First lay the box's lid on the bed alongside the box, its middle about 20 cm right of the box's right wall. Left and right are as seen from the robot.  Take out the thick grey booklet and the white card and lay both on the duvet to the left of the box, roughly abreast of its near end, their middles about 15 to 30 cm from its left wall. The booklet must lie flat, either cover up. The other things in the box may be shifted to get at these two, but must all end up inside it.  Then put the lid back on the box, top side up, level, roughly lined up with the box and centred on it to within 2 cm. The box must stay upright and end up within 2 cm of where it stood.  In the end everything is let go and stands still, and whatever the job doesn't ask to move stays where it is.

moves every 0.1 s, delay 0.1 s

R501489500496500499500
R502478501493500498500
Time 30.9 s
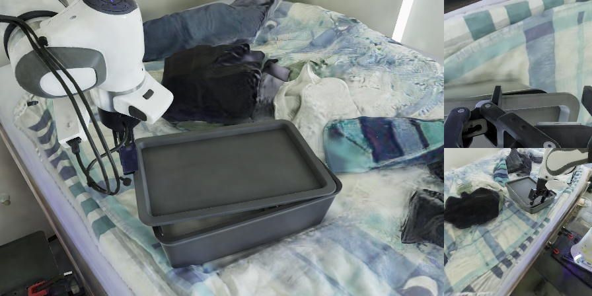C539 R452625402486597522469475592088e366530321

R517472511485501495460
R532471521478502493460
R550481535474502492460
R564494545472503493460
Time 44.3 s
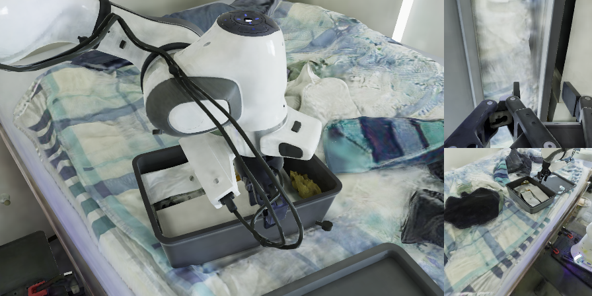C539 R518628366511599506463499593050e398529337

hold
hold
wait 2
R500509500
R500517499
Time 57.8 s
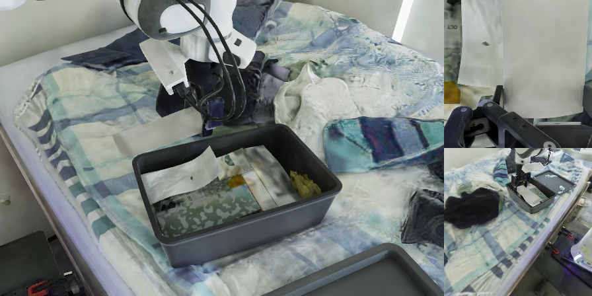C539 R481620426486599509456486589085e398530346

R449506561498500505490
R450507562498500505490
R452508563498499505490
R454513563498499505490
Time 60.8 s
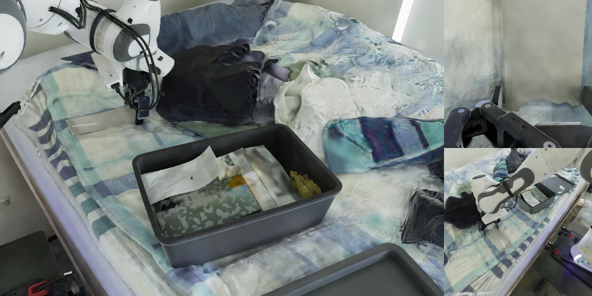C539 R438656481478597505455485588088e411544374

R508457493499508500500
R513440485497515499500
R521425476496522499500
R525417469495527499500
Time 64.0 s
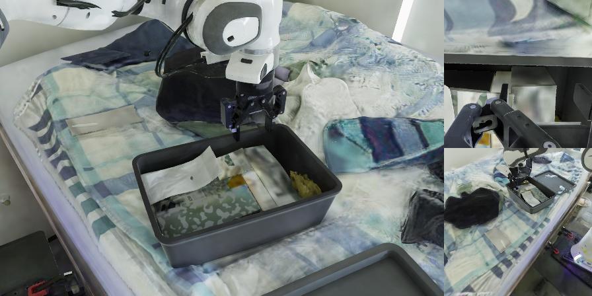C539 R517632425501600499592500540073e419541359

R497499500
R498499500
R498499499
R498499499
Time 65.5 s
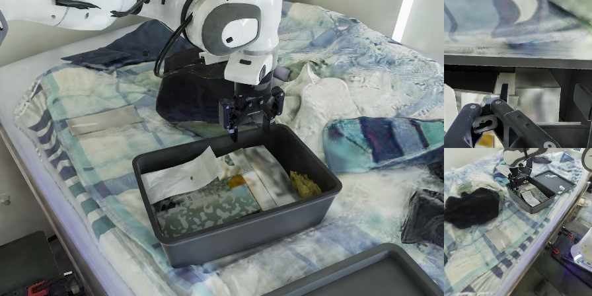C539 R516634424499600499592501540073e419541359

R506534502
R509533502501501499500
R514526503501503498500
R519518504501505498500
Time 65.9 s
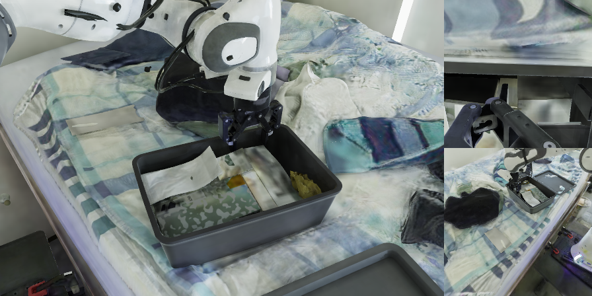C539 R516641424499600500592501539074e421542360

R522518505500507499500
R526516508500509499500
R523512511500508499500
R518508511500506499500
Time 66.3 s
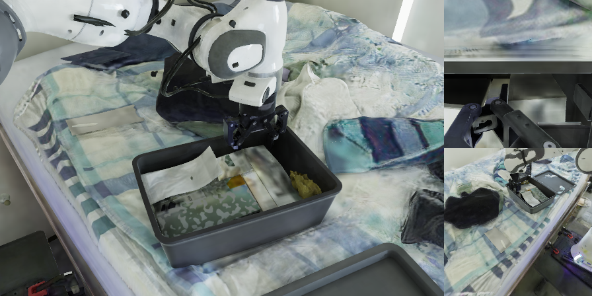C539 R520643424499600500594501535074e423543361

R513506505500505499500
R510505499500505499500
R509504494500505499500
R509505490500505499500
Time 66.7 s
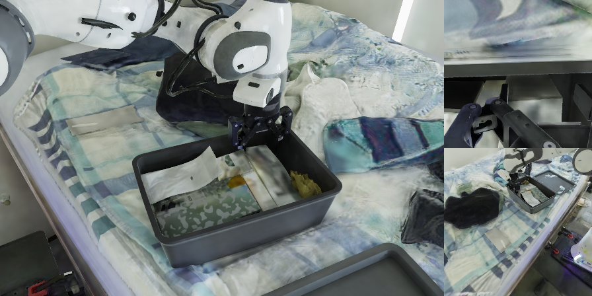C539 R522644423499600500595501533074e424545362

R508505493500505499500
R506505495500504499500
R505505496500503499500
R505505496500503499500
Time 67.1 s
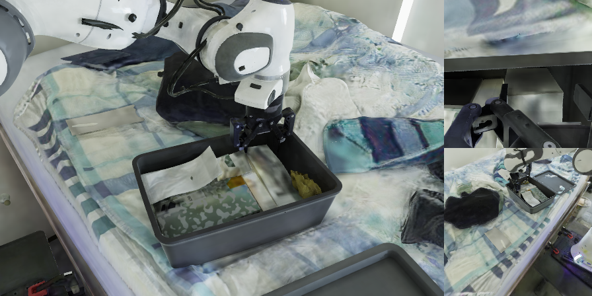C539 R522644423499600500595501531074e424545362

R504505495500503499460
R503505495500503499460
R503505496500502499460
R503504498500502499469
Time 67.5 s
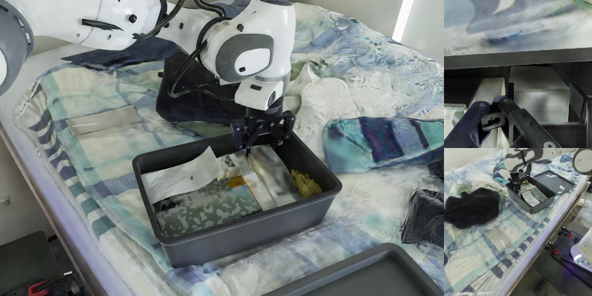C539 R522644422499600500595501531061e424545362

R503504498500502499469
R503503498500502499469
R503504498
R503504498
R502504498
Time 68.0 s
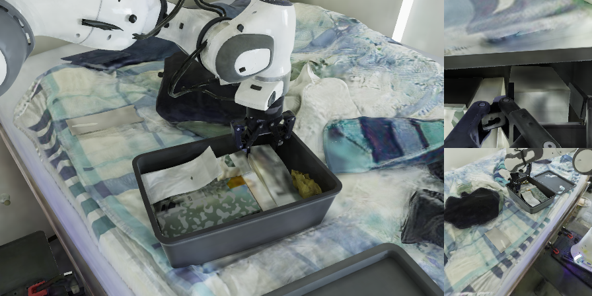C539 R522644422499600500595501530061e424545362

R502503498
R502494498
R501485499
R501474500
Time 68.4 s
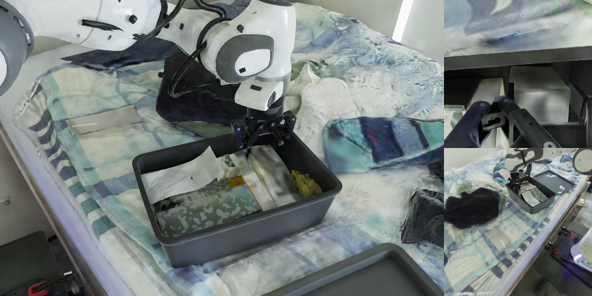C539 R523644422499600501596501529061e424544361

R501463500
R501445502
R500430504
R499420507
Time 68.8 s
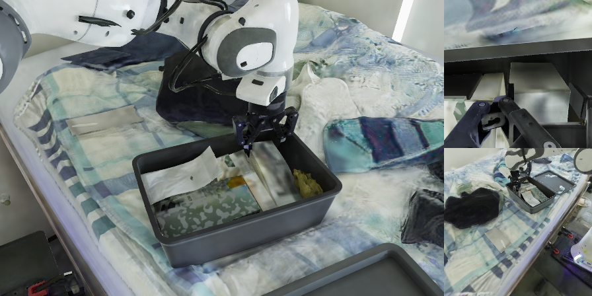C539 R524634421499600501596501528061e423543360

R498416510
R497425509
R497435509
R497456509498498500490
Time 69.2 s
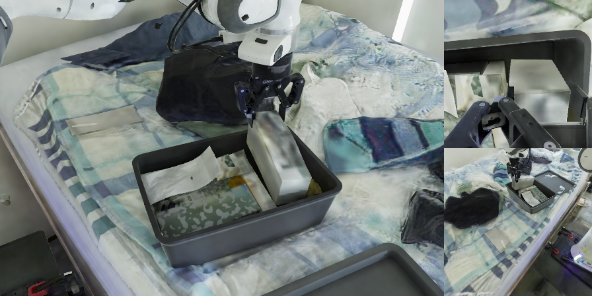C539 R524615422500600502596500527061e421542359

R496472508498498500490
R496483507498497500490
R496488507498497500490
R496488507498497500490
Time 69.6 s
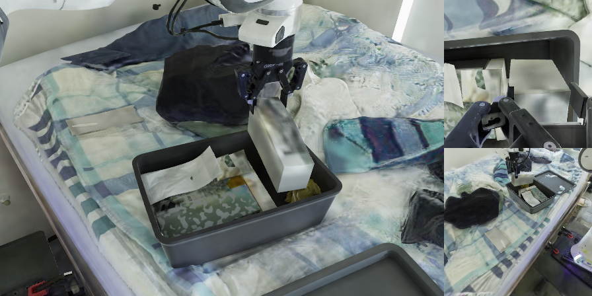C539 R524613422500600502596499527061e421542359

R496488507498497500490
R497489506498498500490
R500492504
R502496501
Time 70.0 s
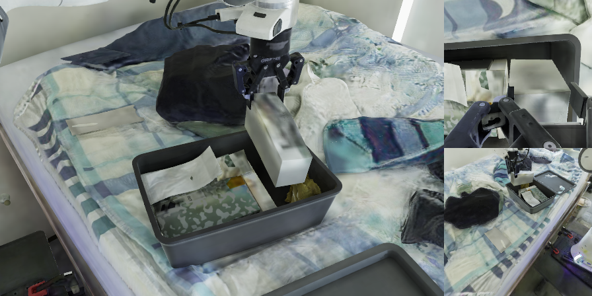C539 R523610424500600501596500529061e421542360

R503500500
R502502499
R501502499
hold
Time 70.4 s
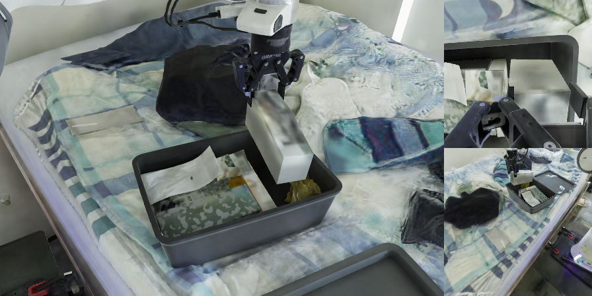C539 R523610424500600500596500529061e422542360

hold
hold
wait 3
R484500502496493502490
R469500504491486504490
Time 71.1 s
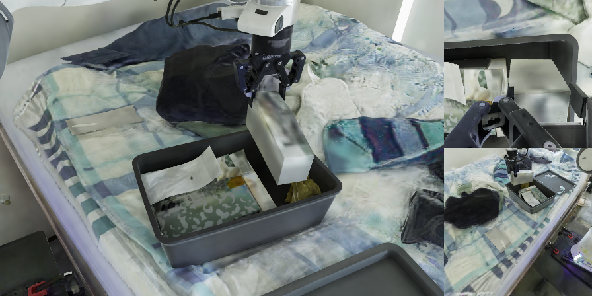C539 R523610424499600499596501529061e421542361

R451499507486477507490
R439498510483471508490
R433497510481467509490
R431497508480466510490
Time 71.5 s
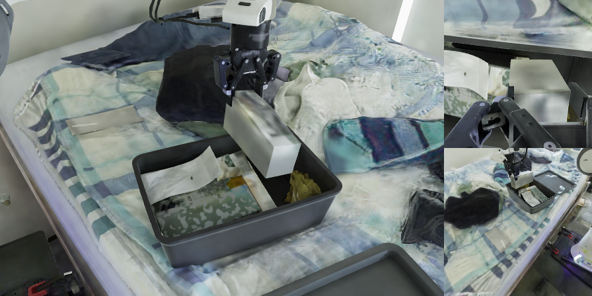C539 R507611427494598481585515550061e418542364

R431497506480466510490
R432498505480465510490
R433499504480465511490
R433500503480465511490
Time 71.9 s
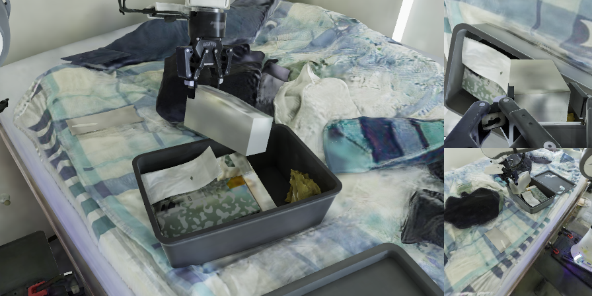C539 R483610431495589456559539571061e412542370

R433501503479465511490
R433502503479465511490
R434502503479465511490
R435502503479465512490
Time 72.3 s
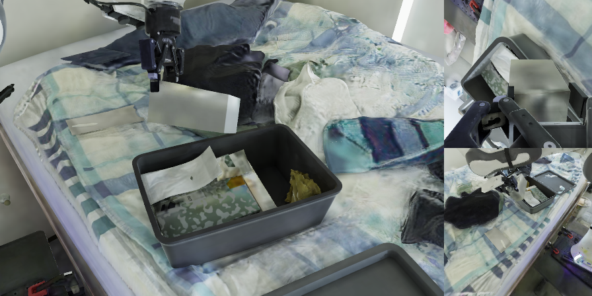C539 R462609434504578437528559575061e406542374

R436505503478464512490
R437508503478465512490
R438516504478465512490
R439523505477465512490
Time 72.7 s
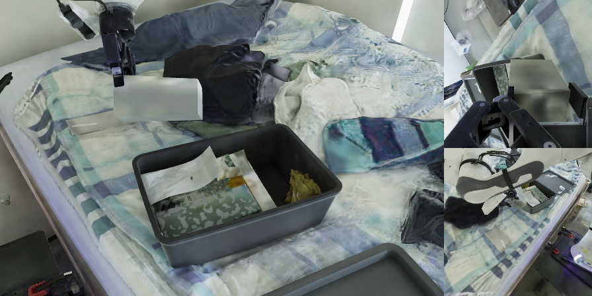C539 R441611437520564426496576565061e399543378

R447535504479469510490
R455544502482473509490
R468552500485479507490
R477556499488483507490
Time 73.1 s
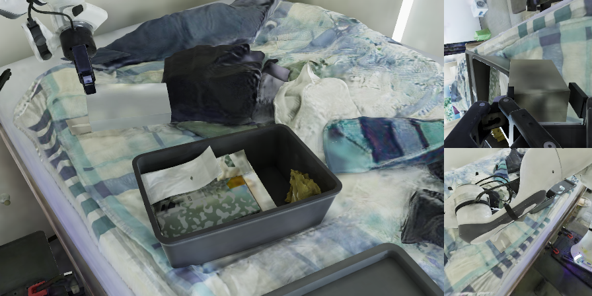C539 R426621439534554423478584549061e395545383

R487553500492487506490
R492548500494489505490
R497537499496492504490
R499528499498494503490
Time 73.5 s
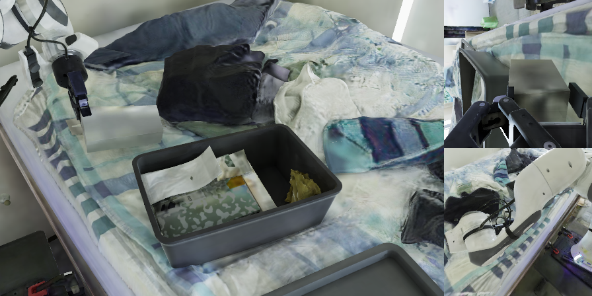C539 R422636440539549422471587541061e394549388

R500517498499496503490
R500509498500497502490
R500504498500497502514
R500503498500497502514
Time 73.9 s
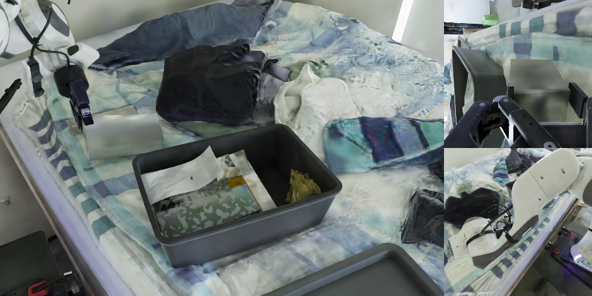C539 R422640440540549422470587539061e395551390

R500503498500497502514
R500503498500497502509
R499504498500497502500
R499503498500498502500
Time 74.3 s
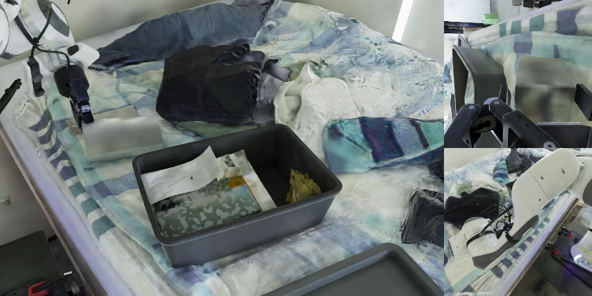C539 R422640440541549423469587539075e395551390

R499502498
R500500498
hold
hold
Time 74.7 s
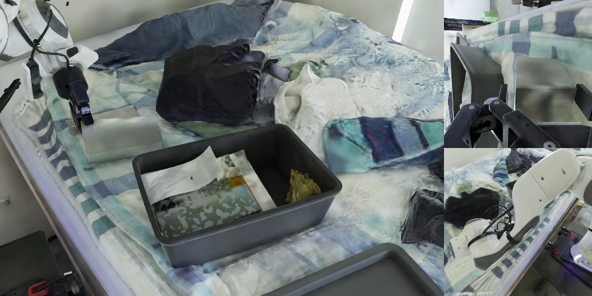C539 R422641439541549423468587538075e394550389

hold
hold
hold
hold
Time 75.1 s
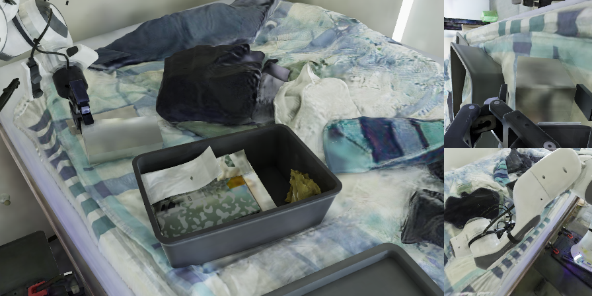C539 R422640439541549423468586539075e394550389

hold
R496500507
R493499514
R489497521
R486496528
R485484528503501501500
R486472525506503502500
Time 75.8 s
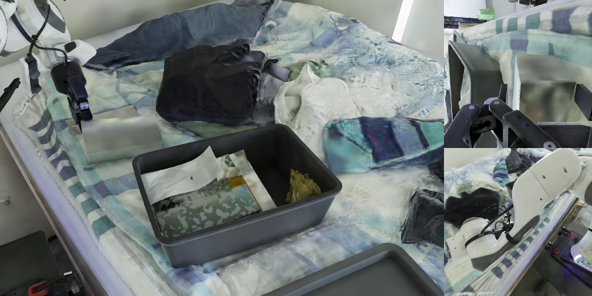C539 R420638445542553426467585542075e394550388

R495452513513505505500
R504436501519507508500
R525444478522508510500
R543459460524507510500
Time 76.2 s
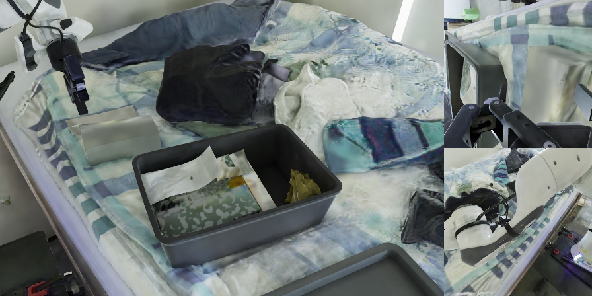C539 R421624448536565433465576555075e393544381

R556482442522506509500
R560498433520506507500
R559506430519505507500
R556508431519505507500
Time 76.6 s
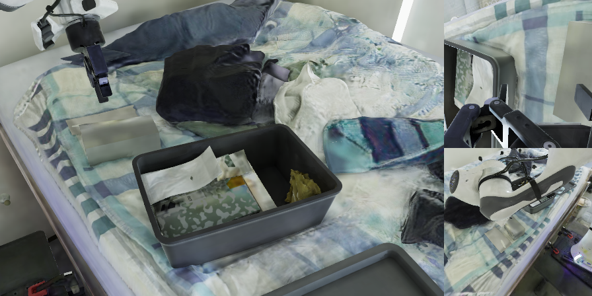C539 R442618433527581448464559572075e391532358

R554507434519504507500
R553505437520504507500
R553503440517504506460
R554502442515503506460
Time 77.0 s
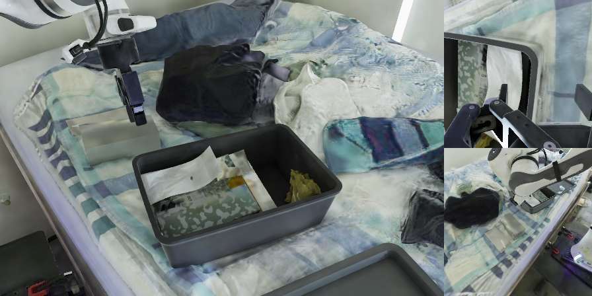C539 R465619410520591463465542584068e386528340

R555501445510502504462
R556502447507501503472
R558502449504501502482
R562501450502500501491
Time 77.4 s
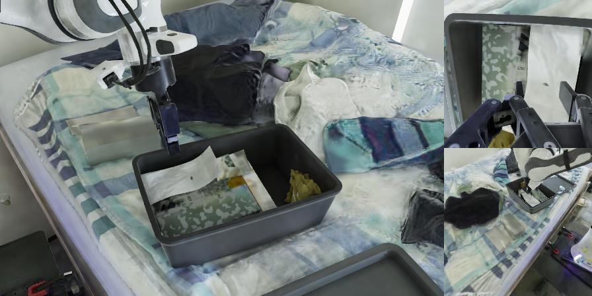C539 R481619394517594470465534587035e385528333

R565500449
R569500449
R572501449
R576500450
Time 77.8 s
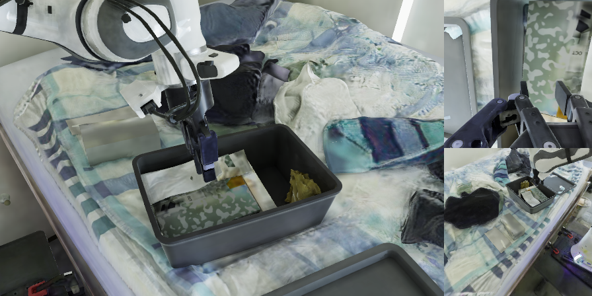C539 R501619374517595472464532588035e389528333

R578500450
R580500450
R581502450497501501500
R581504451
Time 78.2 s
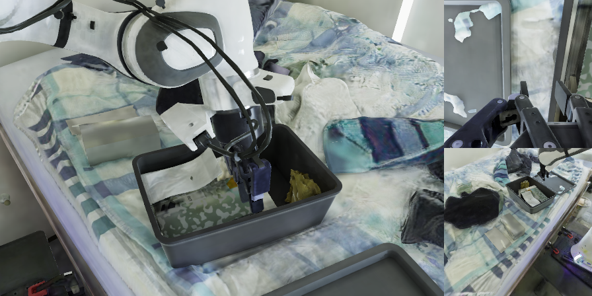C539 R518619358518594471464533587035e397529336

R572522461
R565538470
R546555487
R531564499
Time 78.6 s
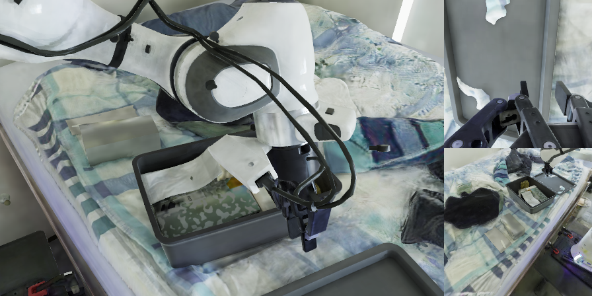C539 R535629344517594470464534587035e410533341

R519560507
R512553510
R508534508
R507518506
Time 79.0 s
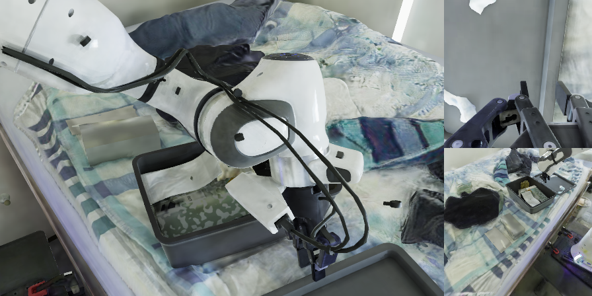C539 R538643346516594469462535586035e417536345

R506506505501503499500
R506502504501503499500
R505501504501503499500
R504502504501503500500
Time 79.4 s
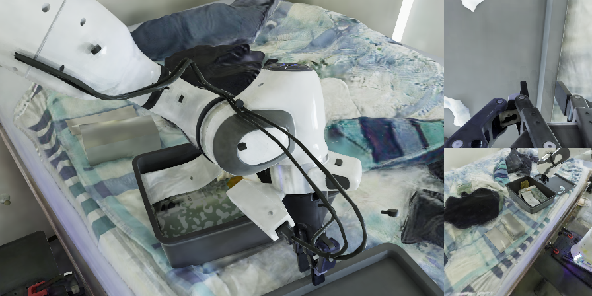C539 R538644346517594470462534586035e418537345

R504502503
R505501503
R505501502
R504501501
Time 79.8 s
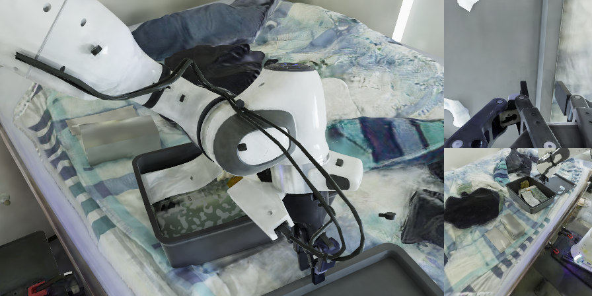C539 R539644347517594471464533587035e419537346

R502501500
hold
hold
R497499499
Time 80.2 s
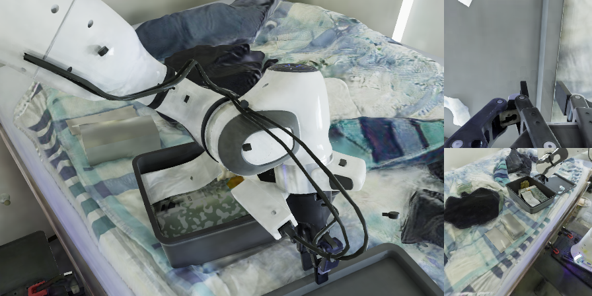C539 R540645347516594470464534587035e420537346

R497499500
R498499500
hold
hold
